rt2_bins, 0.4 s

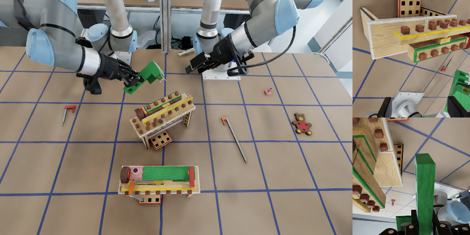R 417 -87 328, -33 66 -68, -88 -48 -3, 17. L 414 115 366, -12 -64 -76, 52 -69 50, 73. Camera 869 24 809, -50 5 -87, 2 100 4

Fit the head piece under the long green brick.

0 115 138 128 133 136 120 255 122 125 128 119 127 118 43
